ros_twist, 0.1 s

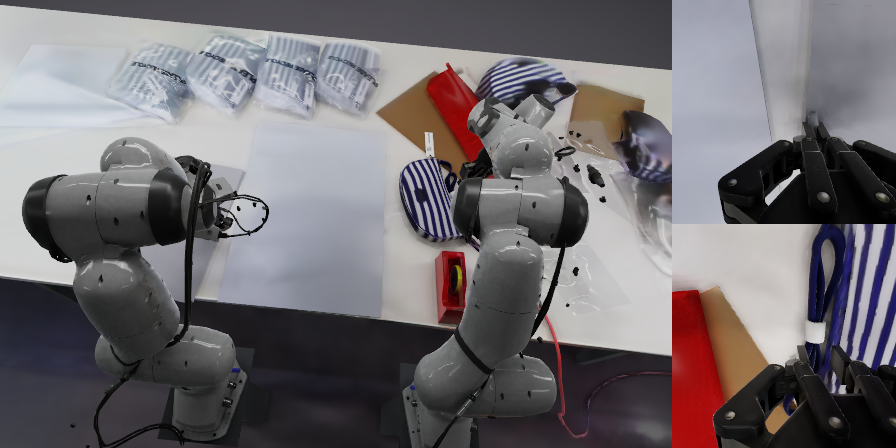R 638 -392 76, -11 29 -95, -33 89 31, 32. L 416 377 21, 0 0 -100, 13 99 0, 9. Camera -105 -14 1126, 47 2 -88, 9 -100 2

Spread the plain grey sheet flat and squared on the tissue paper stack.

right_twist: {linear: {x: 0.000, y: 0.000, z: 0.000}, angular: {x: 0.00, y: 0.00, z: 0.00}}
right_gripper: {position: 0.032}
left_twist: {linear: {x: 0.003, y: 0.013, z: 0.086}, angular: {x: 0.00, y: 0.00, z: 0.00}}
left_gripper: {position: 0.000}
